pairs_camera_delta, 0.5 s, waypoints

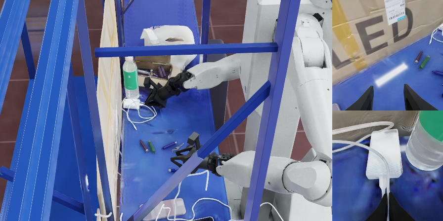R -84 -30 2325, -74 41 53, 12 -70 71, 2. L 36 167 1916, -84 -10 53, 50 -47 72, 37. Camera 1564, 0 -74 -68

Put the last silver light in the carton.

R: position x=+0 y=-16 z=-1 rotation rx=+2.3 ry=-5.4 rz=-5.7 grip=-2 | L: position x=+0 y=+0 z=+1 grip=+1
